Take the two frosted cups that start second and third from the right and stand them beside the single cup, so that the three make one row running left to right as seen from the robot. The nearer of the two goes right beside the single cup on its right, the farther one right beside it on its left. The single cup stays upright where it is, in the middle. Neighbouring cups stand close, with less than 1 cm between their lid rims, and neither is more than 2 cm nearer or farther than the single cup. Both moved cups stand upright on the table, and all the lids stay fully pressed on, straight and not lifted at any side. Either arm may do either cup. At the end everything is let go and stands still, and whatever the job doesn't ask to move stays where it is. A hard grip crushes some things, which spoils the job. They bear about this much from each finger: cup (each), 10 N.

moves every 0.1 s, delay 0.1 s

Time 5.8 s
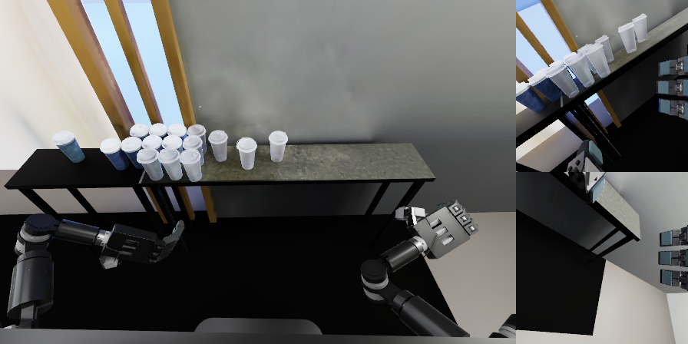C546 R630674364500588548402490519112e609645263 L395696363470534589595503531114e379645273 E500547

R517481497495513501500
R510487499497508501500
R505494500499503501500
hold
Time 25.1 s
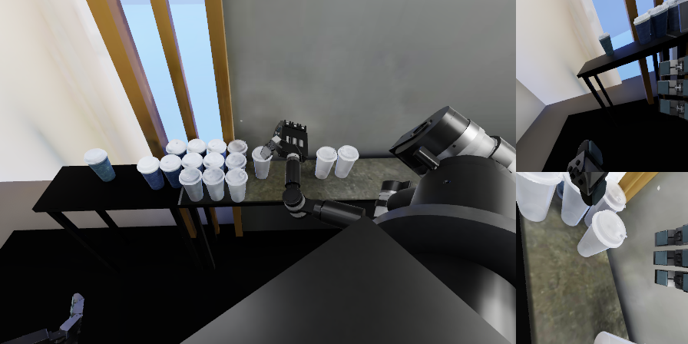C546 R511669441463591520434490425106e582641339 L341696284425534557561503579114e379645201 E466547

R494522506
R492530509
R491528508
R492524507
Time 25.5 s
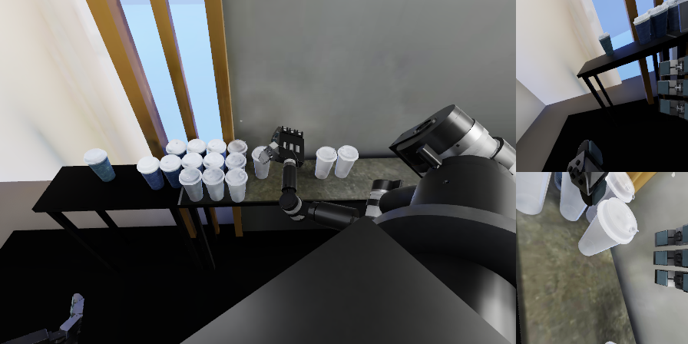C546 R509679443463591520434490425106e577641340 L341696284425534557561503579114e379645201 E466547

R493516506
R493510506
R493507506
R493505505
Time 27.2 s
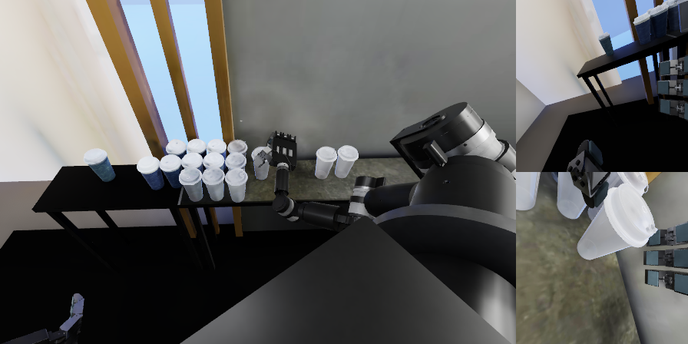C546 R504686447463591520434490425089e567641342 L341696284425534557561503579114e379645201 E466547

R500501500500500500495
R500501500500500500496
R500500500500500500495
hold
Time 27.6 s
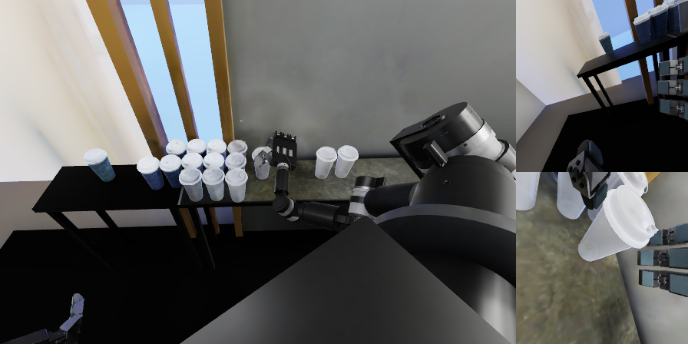C546 R504686447463591520434490425078e567641342 L341696284425534557561503579114e379645201 E466547

hold
hold
hold
R500494500
R500489500
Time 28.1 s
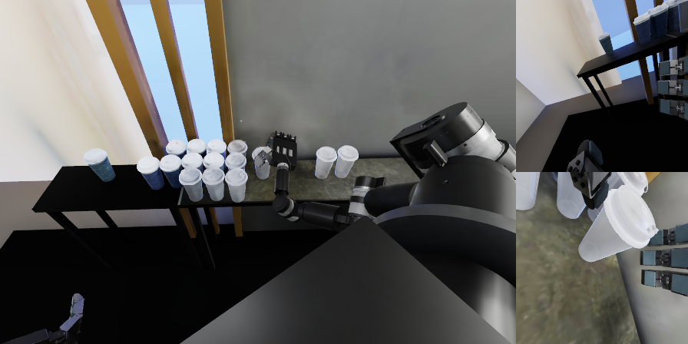C546 R504686447463591520434490425080e567641342 L341696284425534557561503579114e379645201 E466547

R500481500
R500474500
R500478500
R501485500
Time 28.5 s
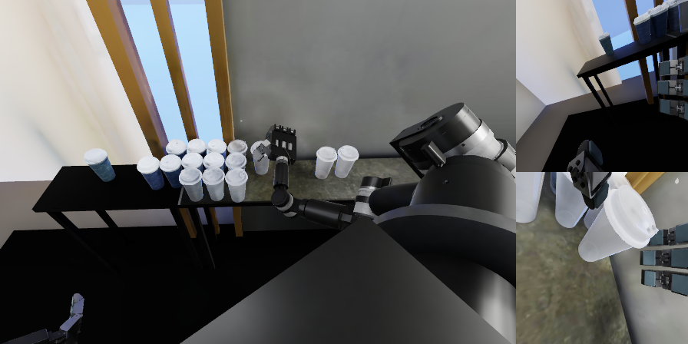C546 R503677447463591520435490425080e570641342 L341696284425534557561503579114e379645201 E466547

R500494500
hold
hold
hold
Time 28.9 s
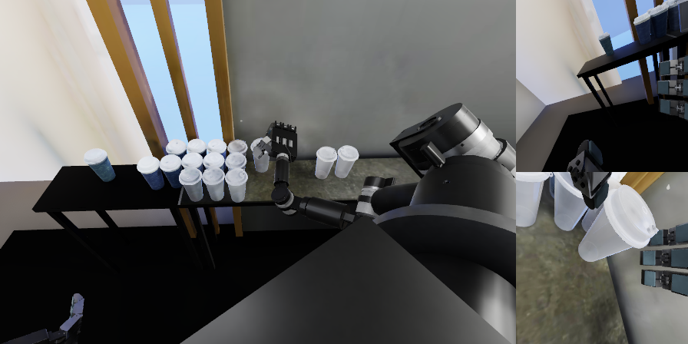C546 R503674447463591520435490425080e573640342 L341696284425534557561503579114e379645201 E466547

hold
R508500501500498500500
R515500501500496500500
R530501501499492500500
R542501502499489500500
R550502503500488499500
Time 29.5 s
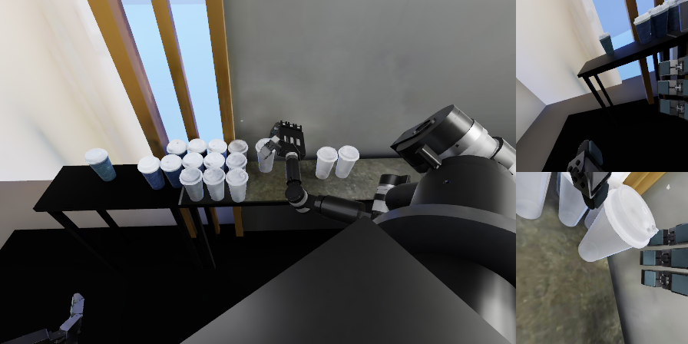C546 R511674447460590516442488419080e586638344 L342696284425534557561503579114e379645201 E466547

R554502503500488499500
R554502503500487499500
R554501503500487499500
R551501503501488498500
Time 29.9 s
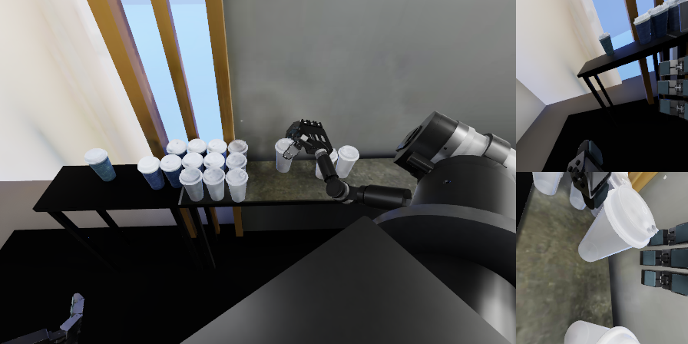C546 R533674447456589507459487410080e613626349 L341696284425534557561503579114e379645201 E466547

R547502504501488498500
R534501503501491498500
R523501502501495497500
R510501500
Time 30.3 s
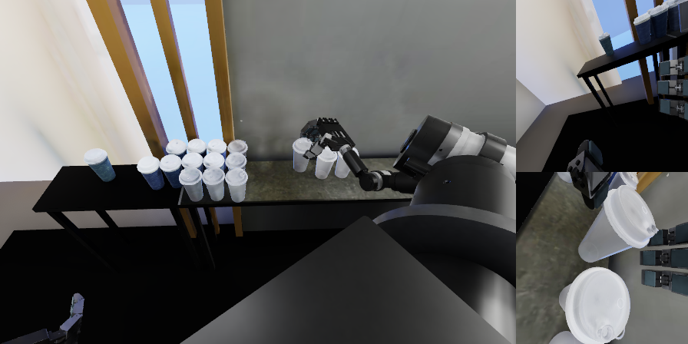C546 R550674449456590501473488405080e626612354 L341696284425534557561503579114e379645201 E466547

R503500501
hold
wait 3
R501507500
R501513500
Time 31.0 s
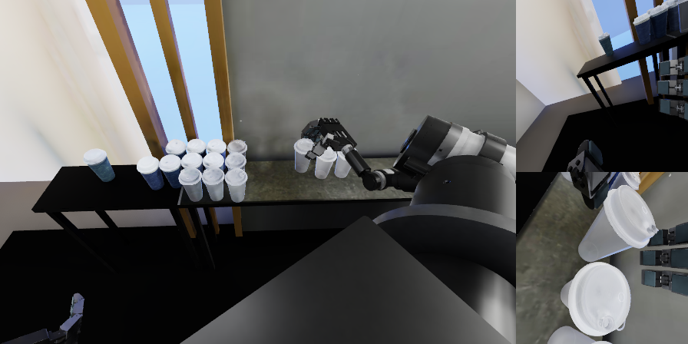C546 R552675448457590501474488404080e626612354 L341696284425534557561503579114e379645201 E466547

R502519500
R503523500
R501519500
R499513499
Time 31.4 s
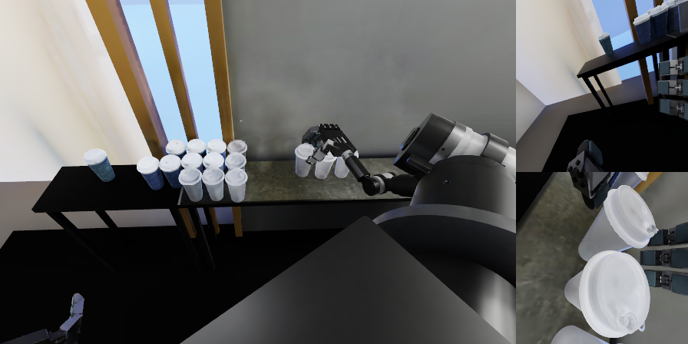C546 R553683448458591500474488404080e623616353 L341696284425534557561503579114e379645201 E466547

R500508499
R500506500
R500503501
hold
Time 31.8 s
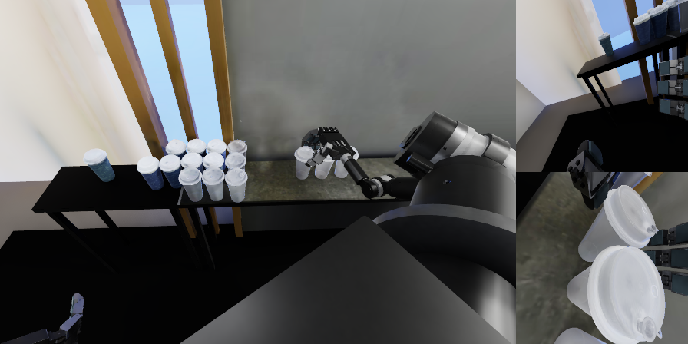C546 R553686448458591500474488404080e620619353 L341696284425534557561503579114e379645201 E466547

hold
hold
R500501499500500500522
R500501499500500500522
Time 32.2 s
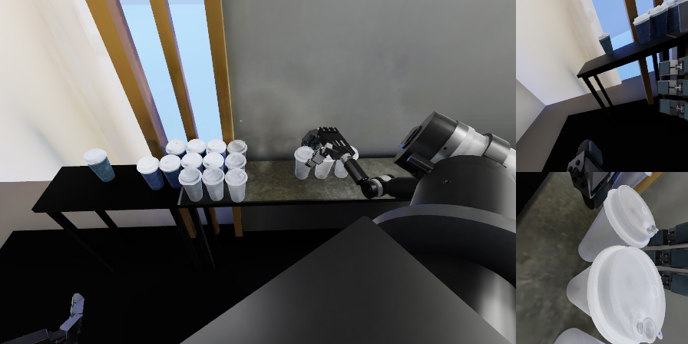C546 R553686448458591501474488404088e620619353 L341696284425534557561503579114e379645201 E466547

R500500500500500500505
hold
hold
hold
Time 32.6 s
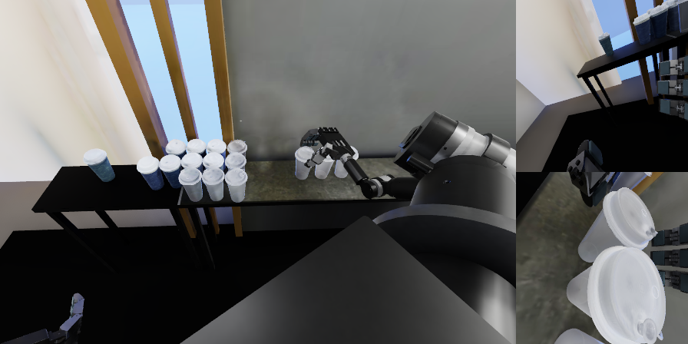C546 R553686448458591501474488404100e621618353 L341696284425534557561503579114e379645201 E466547

hold
R503498497
R506495494
R508483494
R510471497
R511461487500500501507
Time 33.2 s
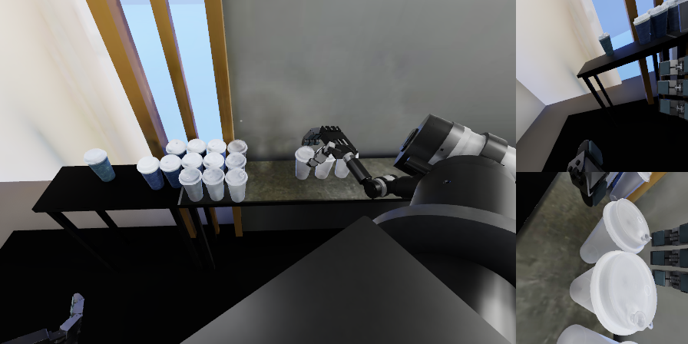C546 R555681446457590500474488404100e625613353 L341695284425534557561503579114e379645201 E466547

R511455476499500501507
R509460469499500500506
R507466465500500500505
R505476473
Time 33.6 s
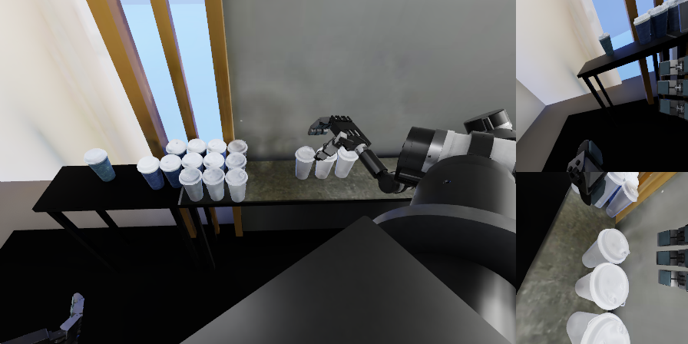C546 R559663436457590501474488404112e637596354 L341695284425534557561503579114e379645201 E466547

R503486483
R501494492
R501499498
hold
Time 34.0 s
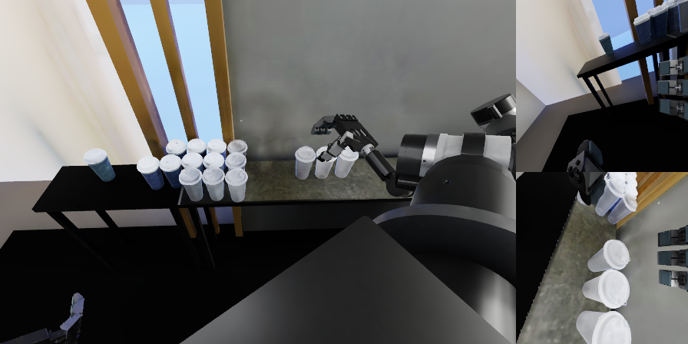C546 R559657429456590500474488404113e639588356 L341695284425534557561503579114e379645201 E466547

hold
hold
hold
hold
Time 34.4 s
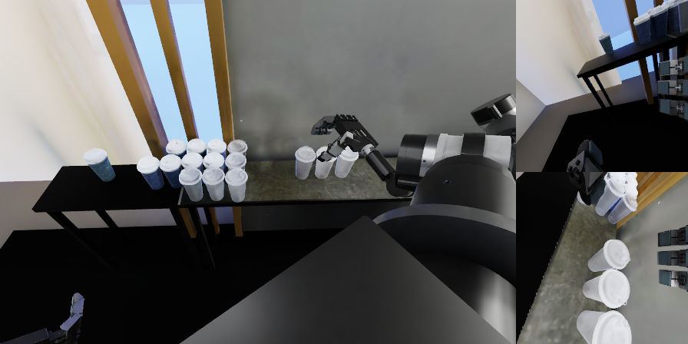C546 R559657429456590500474488404113e639587356 L341695284425534557561503579114e379645201 E466547

hold
hold
hold
hold
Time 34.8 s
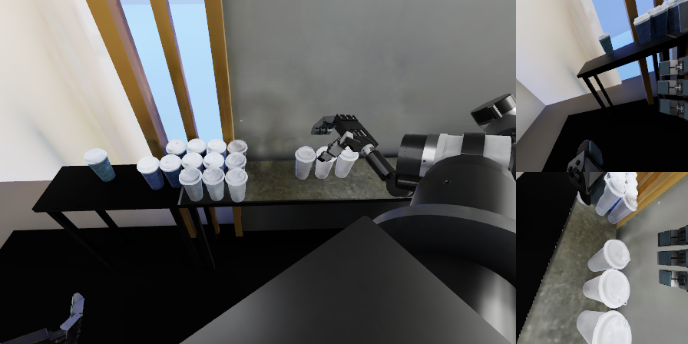C546 R559657429457590500474488404113e639587356 L341695284425534557561503579114e379645201 E466547

hold
hold
hold
hold
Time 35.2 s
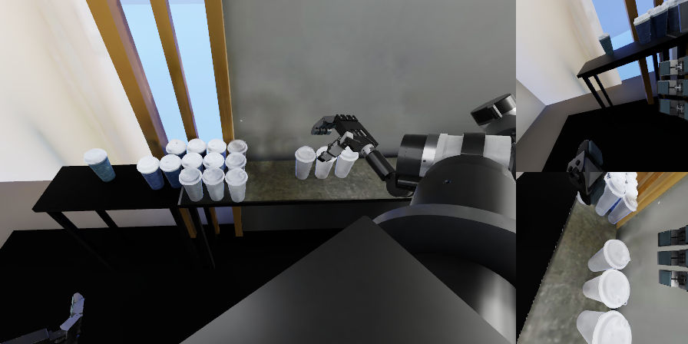C546 R559657429457590500474488404113e639587356 L341695284425534557561503579114e379645201 E466547

done
